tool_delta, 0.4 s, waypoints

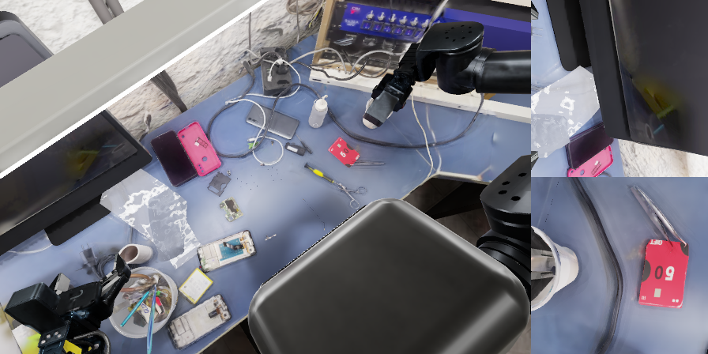R 324 779 412, 1 100 -1, -80 1 60, 15. L -347 631 -1, -25 57 78, 95 -2 32, 107. Camera 853, 0 96 27, 100 0 0

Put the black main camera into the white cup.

R517511440498499501499
